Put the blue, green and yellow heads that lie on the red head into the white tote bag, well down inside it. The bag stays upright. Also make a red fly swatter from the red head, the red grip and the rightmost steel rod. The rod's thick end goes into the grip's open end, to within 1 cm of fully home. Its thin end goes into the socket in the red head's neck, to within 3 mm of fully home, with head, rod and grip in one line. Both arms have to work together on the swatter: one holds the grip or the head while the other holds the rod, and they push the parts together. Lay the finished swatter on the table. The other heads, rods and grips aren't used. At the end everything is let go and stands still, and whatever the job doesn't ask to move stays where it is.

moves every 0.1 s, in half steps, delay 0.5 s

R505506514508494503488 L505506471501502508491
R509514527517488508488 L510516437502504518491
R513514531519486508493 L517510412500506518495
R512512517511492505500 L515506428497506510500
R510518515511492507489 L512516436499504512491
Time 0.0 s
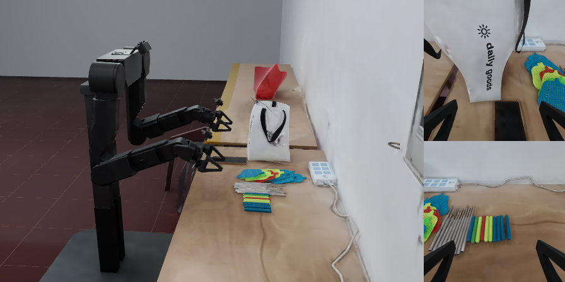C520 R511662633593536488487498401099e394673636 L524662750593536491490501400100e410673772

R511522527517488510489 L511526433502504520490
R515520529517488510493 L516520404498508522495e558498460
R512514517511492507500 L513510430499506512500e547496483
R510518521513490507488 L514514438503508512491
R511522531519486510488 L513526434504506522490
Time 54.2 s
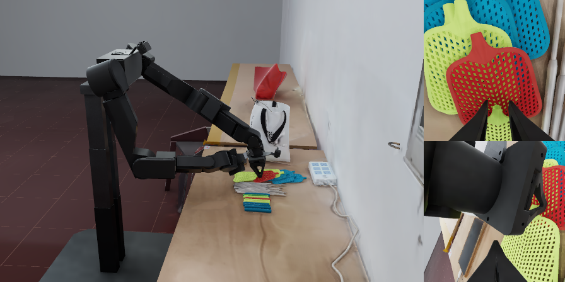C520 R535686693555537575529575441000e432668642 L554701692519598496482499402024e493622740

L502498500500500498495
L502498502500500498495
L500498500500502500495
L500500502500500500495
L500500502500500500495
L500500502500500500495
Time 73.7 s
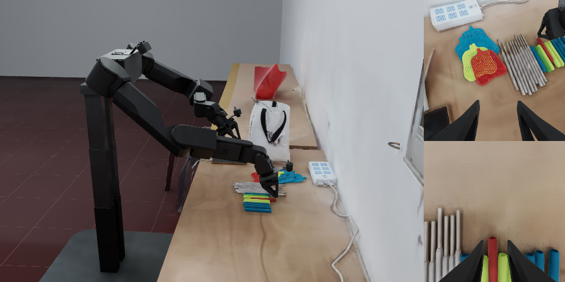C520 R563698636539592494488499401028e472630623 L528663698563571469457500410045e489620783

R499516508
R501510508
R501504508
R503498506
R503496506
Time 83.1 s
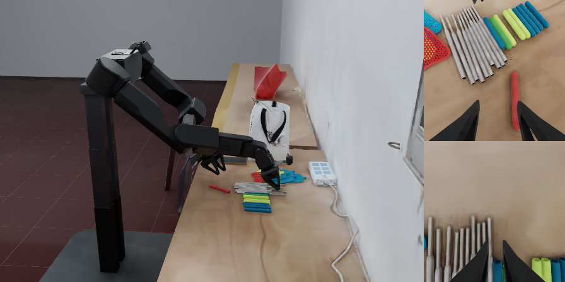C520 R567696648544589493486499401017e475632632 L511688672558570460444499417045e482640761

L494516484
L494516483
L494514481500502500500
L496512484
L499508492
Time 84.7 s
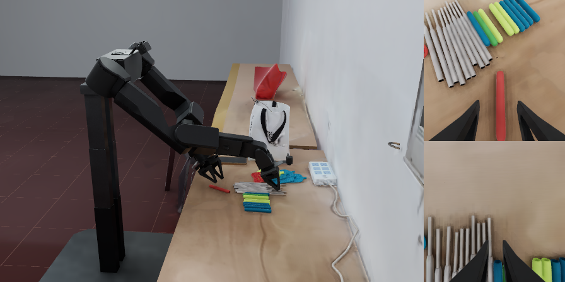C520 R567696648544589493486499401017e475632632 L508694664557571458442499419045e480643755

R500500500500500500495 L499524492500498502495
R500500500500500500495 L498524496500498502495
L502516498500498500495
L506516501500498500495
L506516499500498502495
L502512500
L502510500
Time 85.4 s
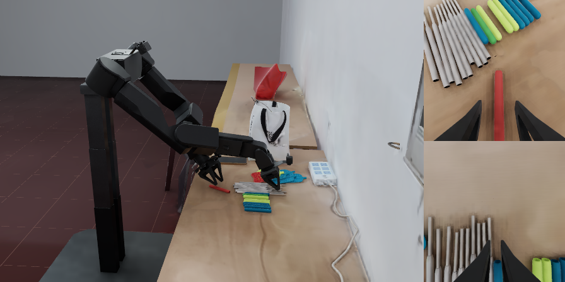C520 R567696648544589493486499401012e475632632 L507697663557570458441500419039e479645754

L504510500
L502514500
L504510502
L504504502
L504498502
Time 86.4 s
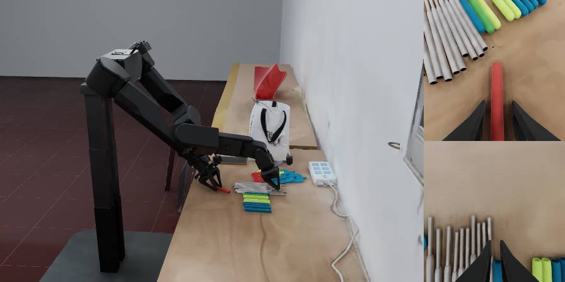C520 R567696648544589493486499401011e475632632 L507703663557571459441500419031e477647752

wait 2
L502498500500500498495
L500498500500500498495
L500500500500500500494
L500500500500500500494
L500500500500500500494
L500500500500500500494
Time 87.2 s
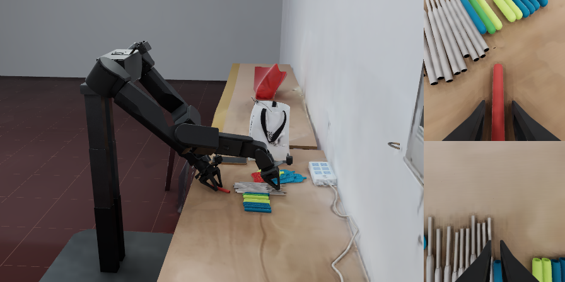C520 R567696648544589493486499401011e475632632 L508703663557571459442500419029e477647753

L500500500500500500494
L500500500500500500494
L500500500500500500495
L500500500500500500495
L500500500500500500495
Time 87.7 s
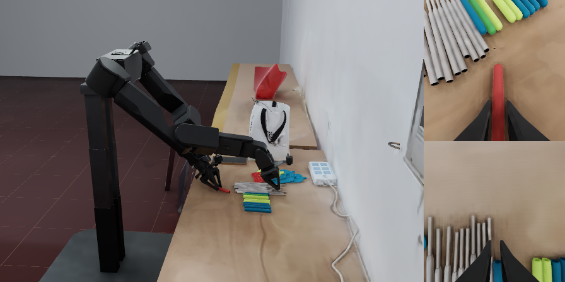C520 R567696648544589493486499401011e475632632 L508703663557571459442500419017e477647753

L500500500500500500507
hold
hold
hold
R496514504
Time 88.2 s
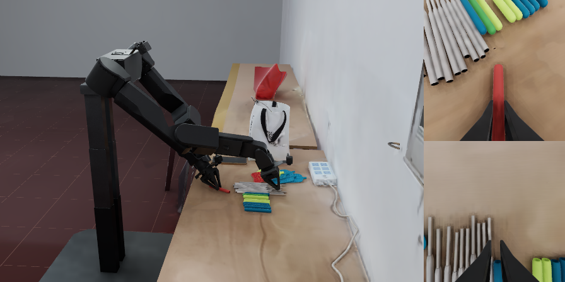C520 R567696648544589493486499401011e475632632 L508703663557571459442500419012e477647753

R495526509500498498500
R491532511
R491534507
R496524500
R502516496500500500500
R506510495
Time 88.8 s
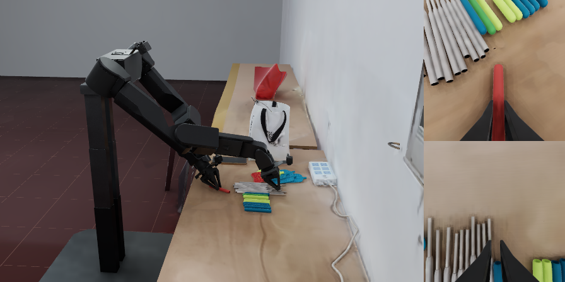C520 R568697649546589493487499401011e475632633 L508703663557571459442500419013e477647753

R502514496
R502510498
R500500500500500500500
R500500500500500500500
R503488506
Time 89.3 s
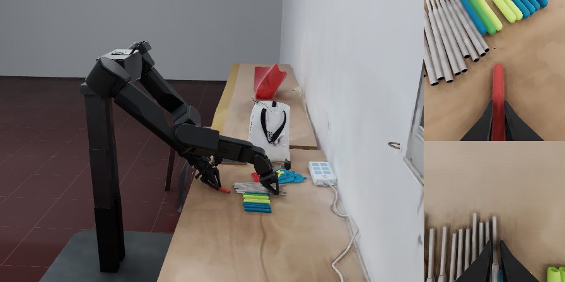C520 R567703650546589494488500401011e475633635 L508703663557571459442500419013e477647753

R500490500
R504490500
R502494496
R501496494
R501496494
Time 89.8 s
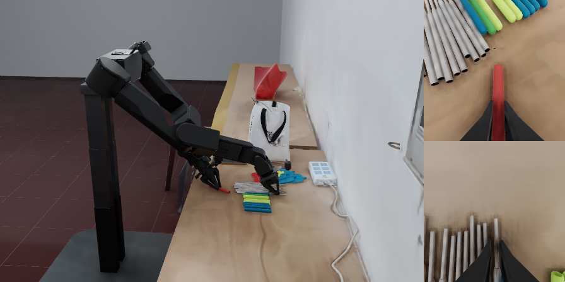C520 R567703651546588495488500401011e475633636 L508703663557571459442500419013e477647753

R501496494
R501498494
R499500494
hold
hold
hold
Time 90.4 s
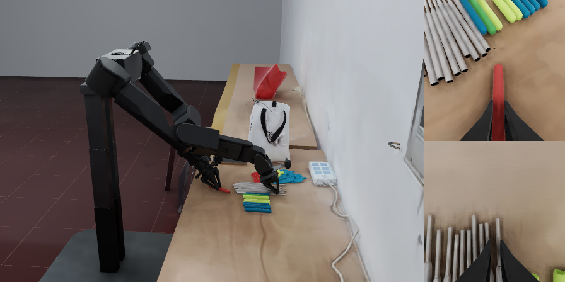C520 R568702652547588495489501401011e475633636 L508703663557571459442500419013e477647753

hold
R500500500
R500504500
R500506500
R498510498
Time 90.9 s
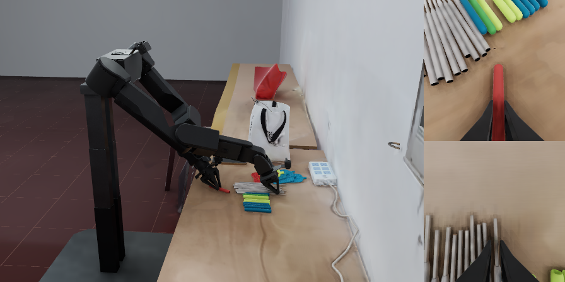C520 R568702652547588495489501401011e475633635 L508703663557571459442500419013e477647753

R498512498
R498514496
R498510496
R498504500
R500502504
R502500504
R500500504
R498502504
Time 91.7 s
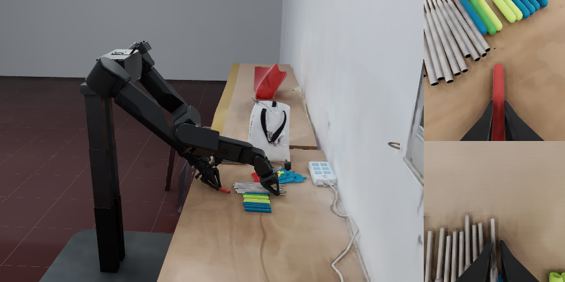C520 R567704650547588495489500401011e475633635 L508703663557571459442500419013e477647753

R500502504
R500502504
R498502504
hold
hold
R500500502500500500489
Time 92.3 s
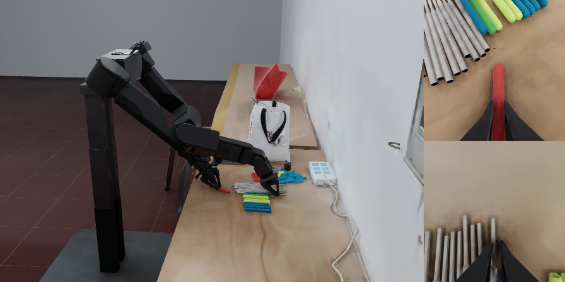C520 R567704650547588494488500401011e475633635 L508703663557571459442500419013e477647752

R500500502500500500489
hold
hold
hold
hold
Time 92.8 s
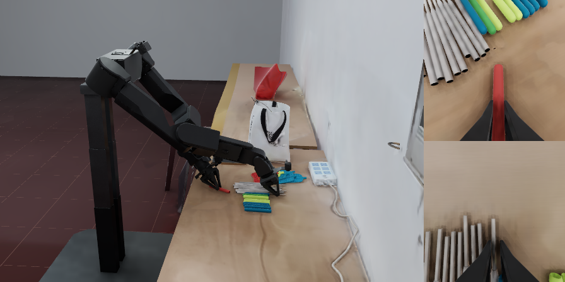C520 R568703651547588495488500401004e475633636 L508703663557571459442500419013e477647752

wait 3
R498488496 L500478500
R495478494 L500456502
R500468500 L499440510496500500500
R504464496502500496496 L505426514492500499500
R506462497505502493496 L506434540488496501500
R504462500509506493496 L510438555484492504500
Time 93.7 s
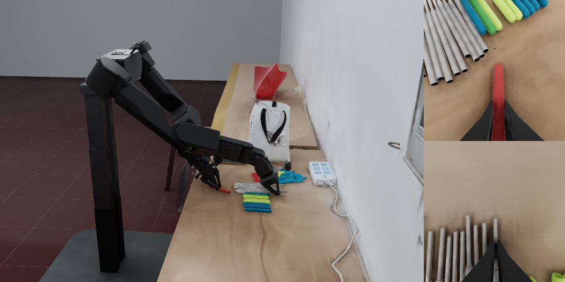C520 R567703651546589494487500401004e475633635 L508703663557571460443500418013e477647753

R502464496515510490496 L507438564483490506500
R503466494519514490496 L498442561483490508500
R505464489521516490496 L492444557483492510500
R509460489521516488496 L490450555483492512500
R509458489521518488496 L497456547487494507500e480506556
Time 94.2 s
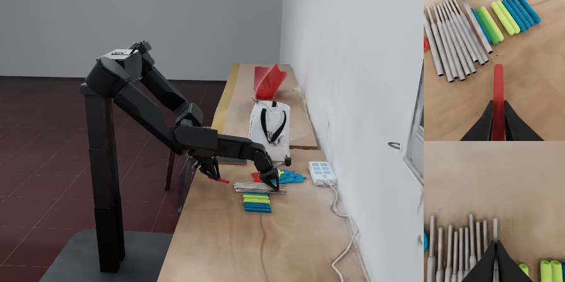C520 R567696650547588495485503401004e473634631 L508690668557570458447493416013e479644759

R505462487523518488496 L500462538488494505500e480506544
R505462489523516488496 L504474522492496501500
R505462487521518488496 L509480513494498501500
R507460485521518488496 L514488503
R507458489523518488496 L520492500
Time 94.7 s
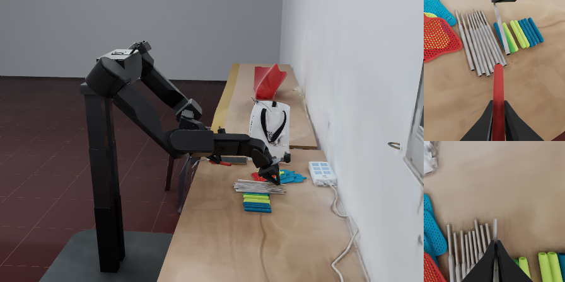C520 R568689648553584504470523408004e469638628 L509677681555569454456477413013e477644773

R505460491523518488496 L521496494
R504462498523516488496 L528498495
R502464502521514490496 L523494494
R500466500519514490496 L514492497
R493474511511508493496 L508494501
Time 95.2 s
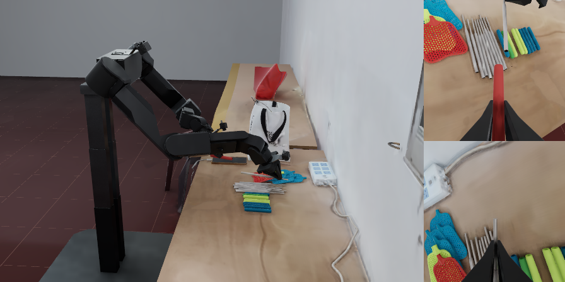C520 R569681645561578510458543420004e465641626 L510675682555568452457473414013e475645776

R486484522506500495496 L508494501
R486490524 L508494501
R488492519 L508494501
R490490519 L506494501
R490490519 L504498502
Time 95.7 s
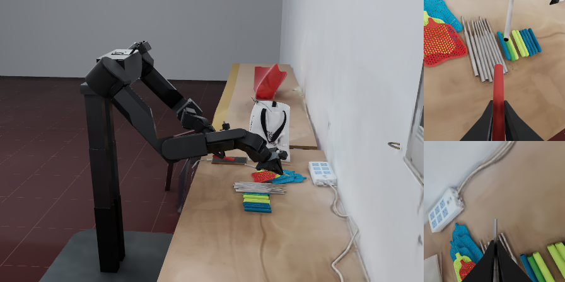C520 R568676643567573512452555432004e462645626 L513675681555568452458473413013e476644776

R488492519
R492494519
R497494514
R501492512
R501492510
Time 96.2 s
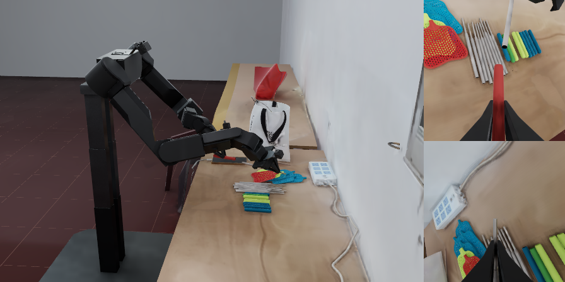C520 R566675645567573513452556432004e460647626 L513674681556568452458474413013e477644776

R501492510
R501492510
R501492510
R499496506
hold
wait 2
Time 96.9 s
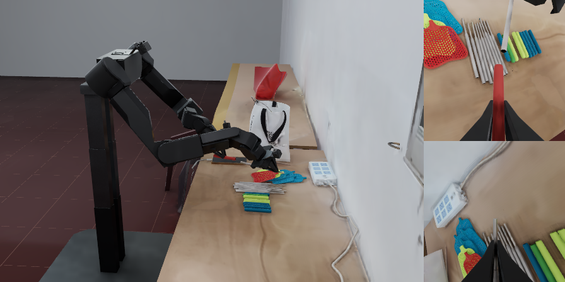C520 R565675647568572513453556432004e459648627 L513674681556568452458474413013e477644776

hold
hold
hold
L504502496
L509504491
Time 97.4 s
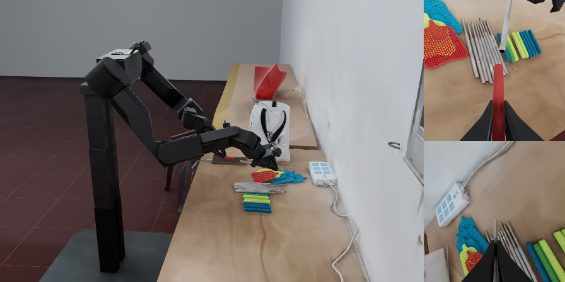C520 R565675648568572514454557432004e459648627 L513674681556568452458474413013e477644776

L511504489
L510502483
L504498481
L505498485
L507498487
L505496487
L501496490
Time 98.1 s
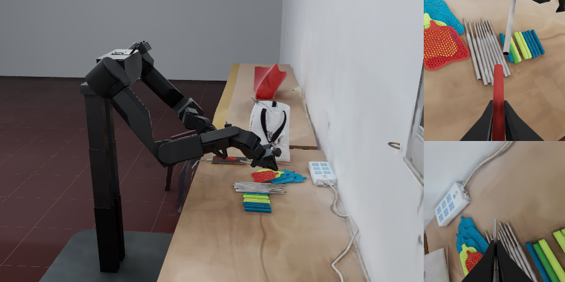C520 R564675648568572514454557432004e459648627 L516676680556568453458474413013e477643775

L497496492
L495498492
L495498492
L497498492
L498498496
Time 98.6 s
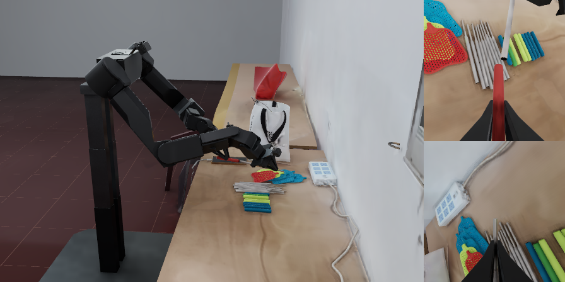C520 R564675648568572514454557432004e459648627 L517676679556568453458474413013e478643773

hold
hold
hold
L504500496
L507500491
L509500491
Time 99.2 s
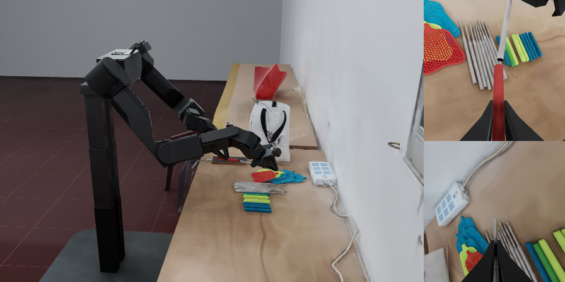C520 R564675648568572514454557432004e459648627 L517675678555568452458474413013e478643772

L509498493
L510498497
L508500499
L506498501
L506498501
L506498501
L508500503
L508500503
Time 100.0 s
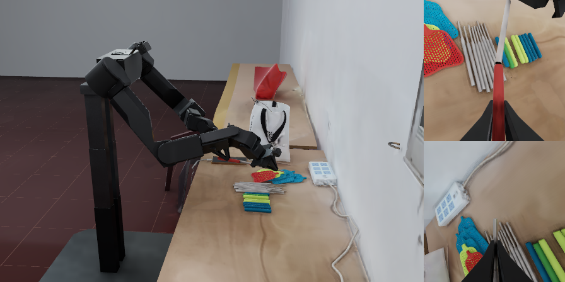C520 R564675648568572514454557432004e459648627 L518675677555568452458474413013e478643771

L508500503
L506500503
L506500503
L506500503
L506500503
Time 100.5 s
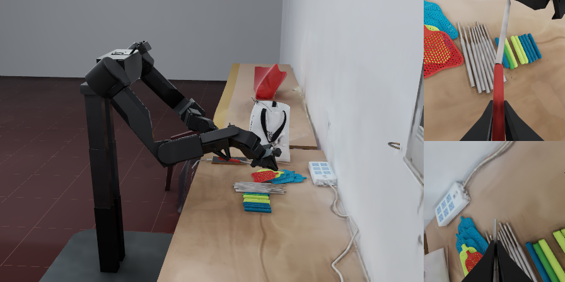C520 R564675648568572514454557432004e459648627 L518675677555568452457473414013e478643771

L506500503
L506500503
L506500503
L506498503
L504498504
L504498504
L504498502
L504498502
L504498502
L504500504
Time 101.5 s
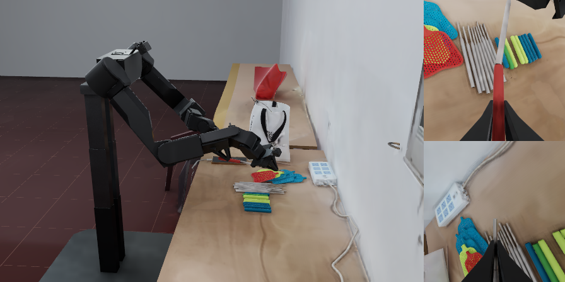C520 R565675647568572513454557432004e459648627 L519675677555569452457473414013e478643771

L502500502
hold
L502496500
L502494502
L502496500
L500500500
L500502500
L500504500
L500502498
L500500498
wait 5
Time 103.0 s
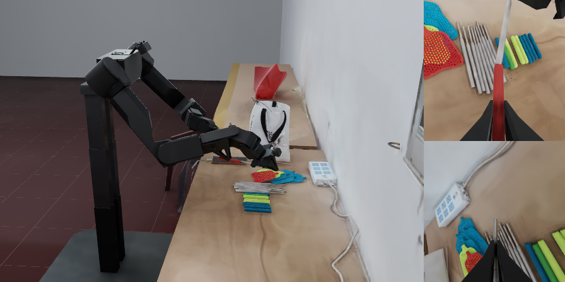C520 R565674647568572513454556432004e459648627 L519676677555569452457473414013e479643771

L500500500
L498500498
L498500496
L497500494
L495500494
L495500494
L497500494
L497500494
L497500494
L497500494
L497500494
L495500494
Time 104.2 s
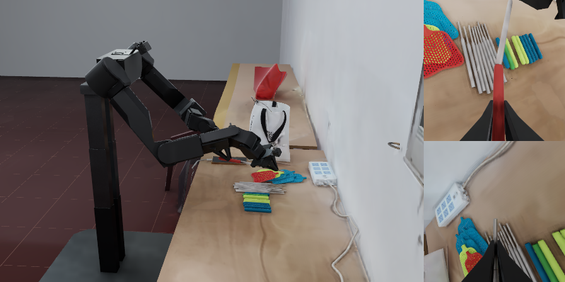C520 R565674647568572513454556432004e459648627 L519676677555569452458473413013e479643771

L495500494
L495500494
L495500494
L497498494
L497498494
L497498494
L498496496
L500494498
L500496500
L500498500
L502500502
L502502504
L502500504
L503498506
L503498506
L503498506
R500500504 L500498504
R500500504 L502496504
R500500504 L500496502
R500500504
L500496502
hold
R500500504
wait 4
L489496509
L480496516
L476498521
L475502515
R501500488 L471506509
R501500488 L469504509
R501500488 L465506512
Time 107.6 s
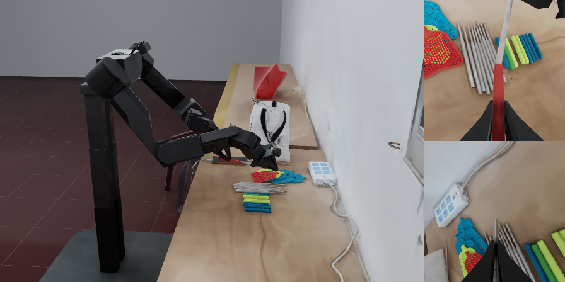C520 R564675648568572514454557432004e459648627 L519675678555568453458474413013e479643772

R501498488 L463508512500506502500
R501500490 L459516510500506504500
L458518506501506506500
L460518502501506506500
L466518500501506506500
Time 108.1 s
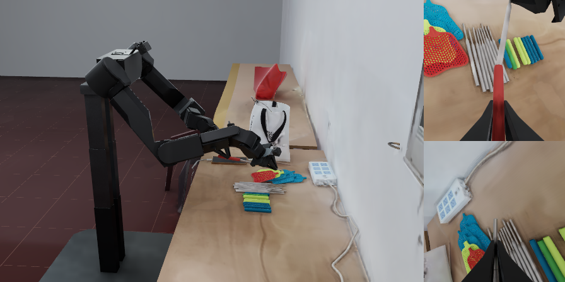C520 R564675649568572515454557432004e459648628 L518673681558567453459474413013e478643774

L466518500503506506500
L468520501503504506500
L468518499501504506500
L476514498500504504500
L486508499
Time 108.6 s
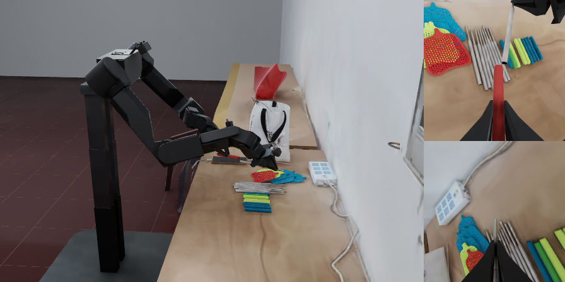C520 R564675648568572514454557432004e459648627 L517673682558566452458474413013e477643776

L494502501
hold
hold
hold
hold
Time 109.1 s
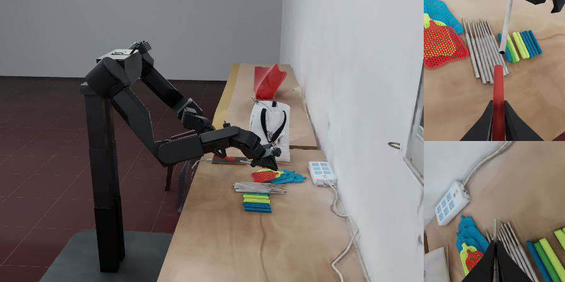C520 R564675648568572514454557432004e459648627 L513675682556568452457474414013e476644776

L504502496500498498500
L507504491498496496500
L509506485497494494500
L507508487498494496500
L508506481
L512504483
L513504487
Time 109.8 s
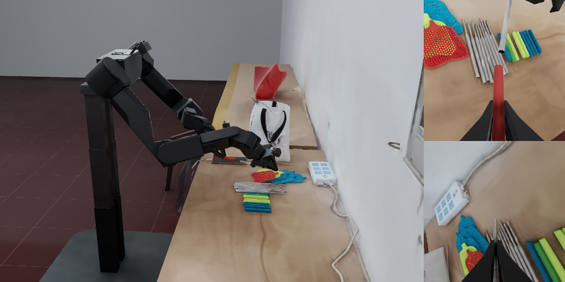C520 R564675648567572514454556432004e459648627 L514675682557566452457474413013e476644776

L511502491
L509498491
L509498491
L509498491
L509498491
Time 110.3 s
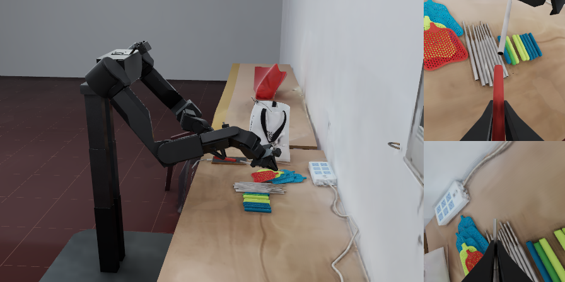C520 R564675648567572514454556432004e459648627 L514676681559565452458474413013e475646775

L507498493
L506498497
L504498500
hold
hold
hold
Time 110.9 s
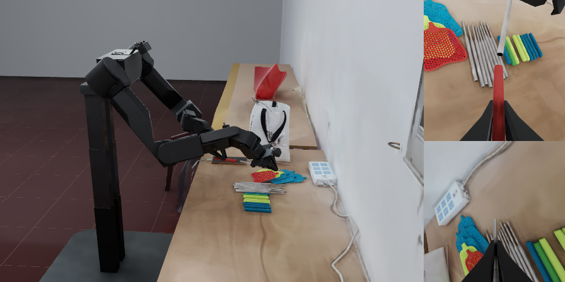C520 R564675648567572514454556432004e459648627 L515676680559565453459474413013e475646774

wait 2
L506494497
L510492495
L509494493
L507498493
L504504496
L502502498
hold
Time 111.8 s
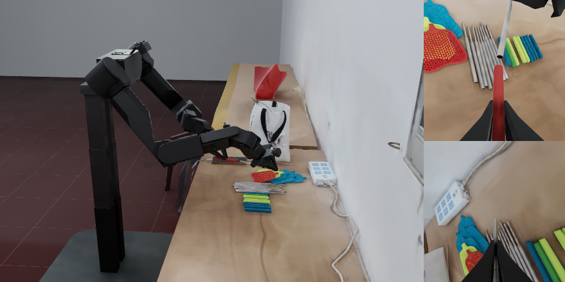C520 R564675648567572514454556432004e459648627 L516675679560565453459474413013e476646773

hold
hold
hold
hold
hold
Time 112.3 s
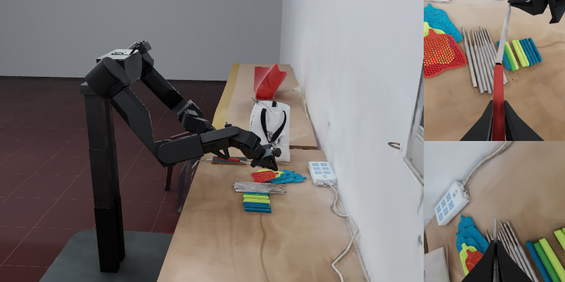C520 R564675648567572514454556432004e459648627 L517675678560564453459474413013e476645772

L500502500
L500502498
L502504498
L504504496
L502504496
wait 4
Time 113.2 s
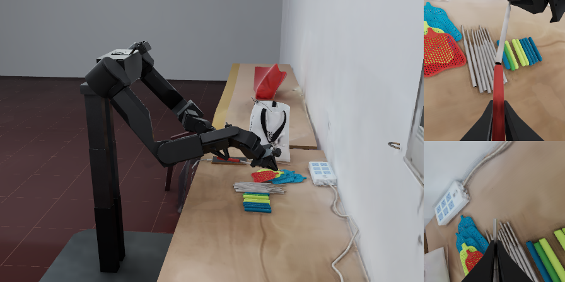C520 R564675648567572514454556432004e459648627 L517675678560565453459474413013e476645772

L502500500
L504500500
L504500498
L504498498
L504498498
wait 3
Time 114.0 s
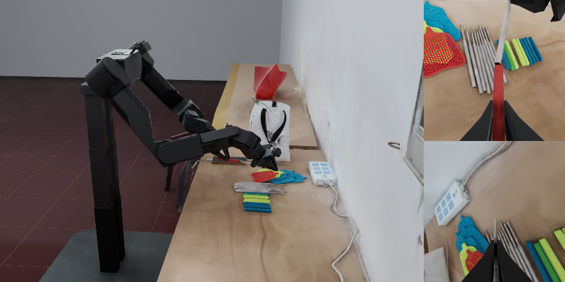C520 R564675648567572514454556432004e459648627 L518676677560565453459474413013e476645771

hold
hold
L502498500
L504498502
L504496502
L504496502
L502496502
L502498502
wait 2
L502498504
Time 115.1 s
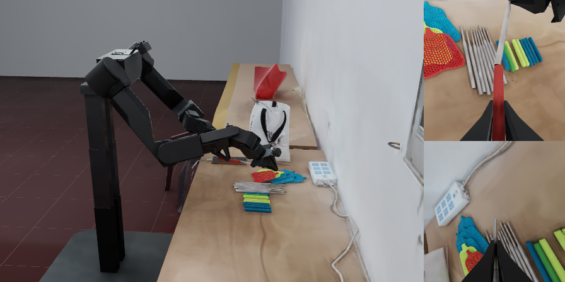C520 R565675648568572514454557432004e459648627 L518675677559565452459474413013e477645771

L502498504
L504498504
L505498506
L505498506
L504498504
L502496502
L502498502
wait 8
L502498504
L502500504
L503500506
L505500506
L505500506
L503500506
L502500504
L503500506
L502500504
L502500504
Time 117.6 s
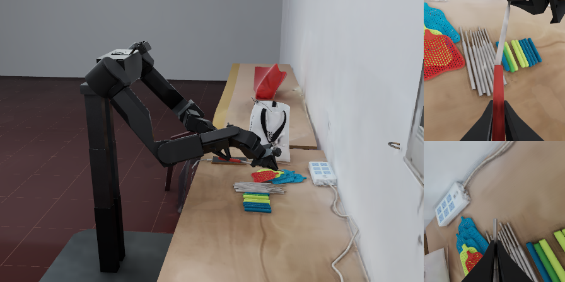C520 R565675648568572514454557432004e459648627 L519675677559565452458474413013e477645771

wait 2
L496502500500500502500
L494502503500500504500
L492502503
L488504503501500506500
L488504501
L490504499
L490504499
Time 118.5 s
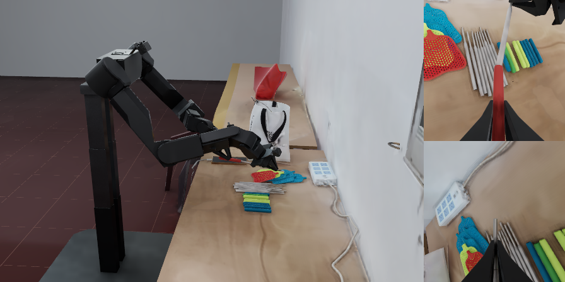C520 R565675648568572514454557432004e459648627 L519675678559565452459474413013e477644772

L490504499
L490504499
L492504499
L492504499
L494504499
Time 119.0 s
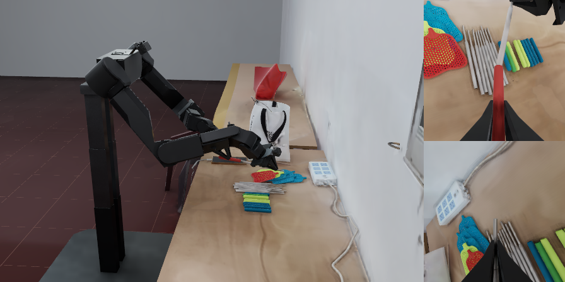C520 R564675649568572515454557432004e459648628 L519675678558566453460473412013e477644772

L494504499
L494504499
L496504498
hold
L502502498
L506502497500500496500
L508502497
L508504497502500496500
R500500504 L508506495
R500500504 L508506495
R500500504 L508508495502502500500
R500500504 L510508495
R501500506 L512506497502506500500
